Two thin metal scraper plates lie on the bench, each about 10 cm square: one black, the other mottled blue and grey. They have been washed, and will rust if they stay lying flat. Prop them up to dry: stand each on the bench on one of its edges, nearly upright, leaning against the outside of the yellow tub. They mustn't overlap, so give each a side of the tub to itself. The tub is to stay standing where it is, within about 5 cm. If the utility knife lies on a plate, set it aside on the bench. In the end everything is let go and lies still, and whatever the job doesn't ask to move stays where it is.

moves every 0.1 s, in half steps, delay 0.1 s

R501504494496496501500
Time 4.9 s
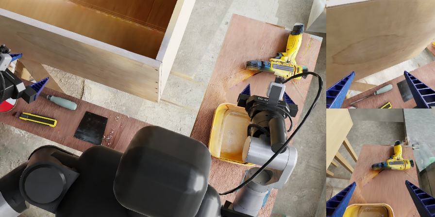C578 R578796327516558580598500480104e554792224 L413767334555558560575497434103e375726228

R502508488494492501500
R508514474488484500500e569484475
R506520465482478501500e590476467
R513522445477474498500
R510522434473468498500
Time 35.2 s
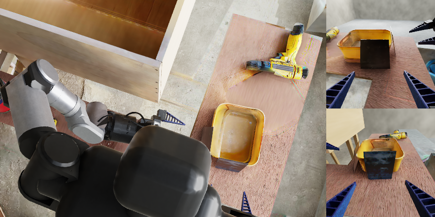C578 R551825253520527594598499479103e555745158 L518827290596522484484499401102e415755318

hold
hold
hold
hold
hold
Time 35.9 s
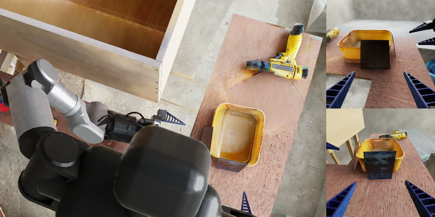C578 R551825253520527594598499479103e555745158 L518827290596522484484499401102e415755318

done
